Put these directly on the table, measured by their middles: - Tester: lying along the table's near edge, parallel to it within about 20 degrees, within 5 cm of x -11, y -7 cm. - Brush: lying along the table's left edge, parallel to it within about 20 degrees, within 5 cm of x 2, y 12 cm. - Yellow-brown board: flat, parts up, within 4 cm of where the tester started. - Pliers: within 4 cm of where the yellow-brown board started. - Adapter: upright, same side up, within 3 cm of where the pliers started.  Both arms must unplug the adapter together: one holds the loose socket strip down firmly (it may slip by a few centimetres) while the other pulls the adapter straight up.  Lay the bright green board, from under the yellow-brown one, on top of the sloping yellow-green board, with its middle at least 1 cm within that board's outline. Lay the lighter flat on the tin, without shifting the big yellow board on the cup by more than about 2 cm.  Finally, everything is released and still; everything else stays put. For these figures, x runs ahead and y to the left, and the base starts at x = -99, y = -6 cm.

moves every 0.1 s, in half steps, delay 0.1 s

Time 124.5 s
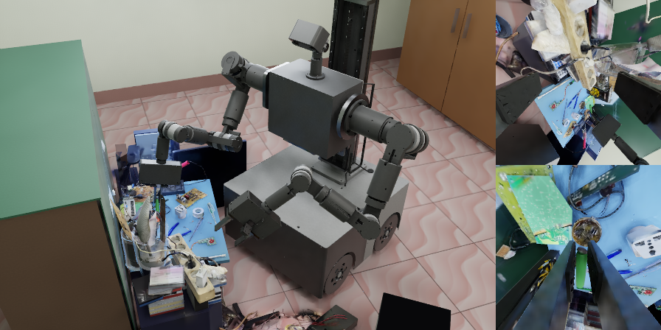C533 R405803642488597479597516516011e462762695 L478769557426567496433425497086e591755553 E500550

R497560514490522476490
R500548508496512487490
R500534503
R499524501
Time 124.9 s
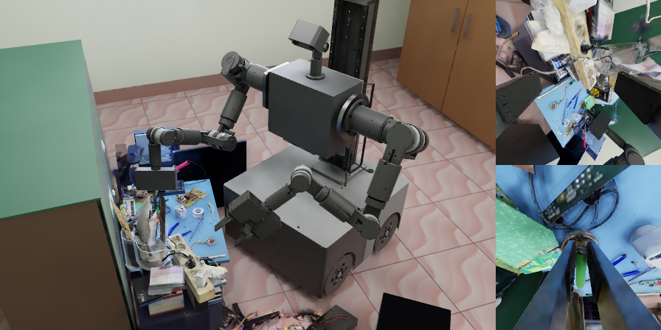C533 R405814645500596474600500501011e458763699 L478769557426567496433425497086e591755553 E500550

R499516501
R500510500e491504517
R500506500e490504518
R499504501500500500514
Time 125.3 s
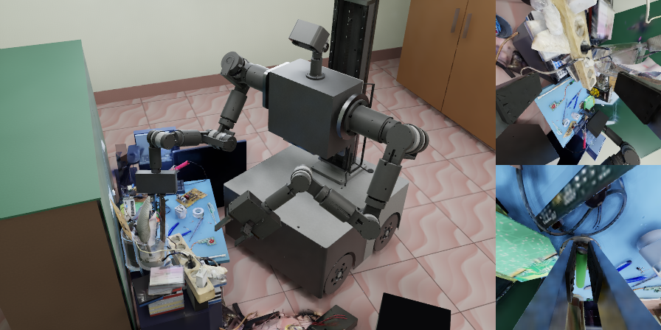C533 R405817645500596474600500500011e458764701 L478769557426567496433425497086e591755553 E500550

R500502500500502500514
R500502500500502500505
hold
hold
